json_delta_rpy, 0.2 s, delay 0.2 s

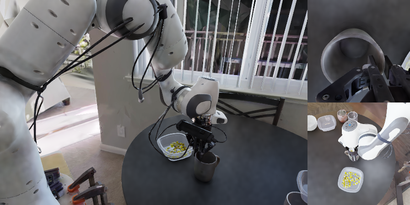R 621 -12 94, 0 0 -100, -21 98 0, 17. Camera 55 -484 660, 52 75 -42, 83 -56 2

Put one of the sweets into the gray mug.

{"arm": {"position": {"x": 1.5, "y": 27.7, "z": 8.9}, "rotation": {"roll": 0.0, "pitch": 0.2, "yaw": 2.1}, "grip": 0.24}}
